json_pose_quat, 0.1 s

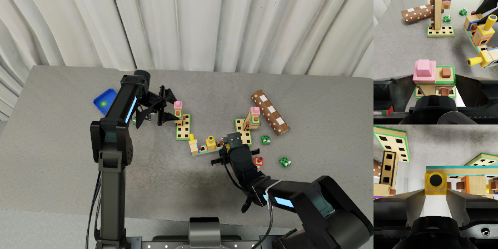R 351 -114 133, 81 14 -58, -20 98 -4, 31. L 489 79 151, -3 -74 -67, -100 3 0, 63. Camera 55 30 936, 43 1 -90, -1 -100 -2
{"right": {"position": [0.351, -0.114, 0.133], "rotation": [0.460, -0.097, 0.882, 0.030], "gripper": 0.031}, "left": {"position": [0.489, 0.079, 0.151], "rotation": [0.293, 0.637, -0.656, 0.281], "gripper": 0.063}}

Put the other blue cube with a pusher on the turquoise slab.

{"right": {"position": [0.385, -0.137, 0.146], "rotation": [0.488, -0.051, 0.871, 0.023], "gripper": 0.000}, "left": {"rotation": [0.293, 0.637, -0.655, 0.281], "gripper": 0.023}}
